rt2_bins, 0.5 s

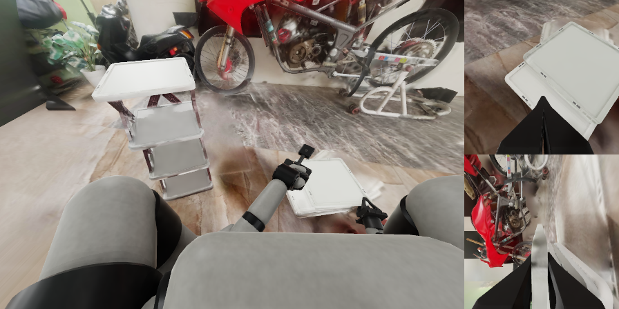R 415 -523 90, 97 -24 -2, -3 0 -100, 16. L 488 -216 213, 59 -52 -61, -66 -75 1, 0. Base. Camera 64 58 738, 70 2 -71, 2 -100 -1

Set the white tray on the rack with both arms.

0 130 129 133 127 128 129 255 126 128 132 129 129 129 255 128 128 128
